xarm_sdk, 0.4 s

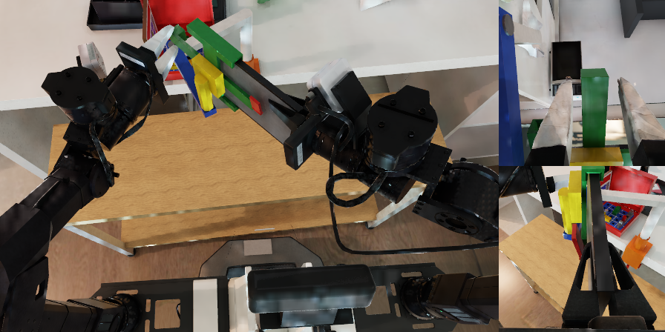R 261 0 302, 71 66 -24, 68 -73 0, 9. L 403 154 270, 84 -54 2, -2 0 100, 36. Camera 6 55 705, 38 -3 -93, -6 -100 0
right.set_servo_cartesian([260.8, 0.2, 302.4, 179.2, -76.0, 43.8])
right.set_gripper_position(75)
left.set_servo_cartesian([403.2, 153.8, 269.8, 88.8, -0.7, 57.6])
left.set_gripper_position(305)

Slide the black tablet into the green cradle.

right.set_servo_cartesian([260.8, 0.2, 302.4, 179.7, -76.0, 43.4])
right.set_gripper_position(0)
left.set_servo_cartesian([409.7, 149.3, 270.6, 88.7, -0.7, 57.5])
left.set_gripper_position(0)
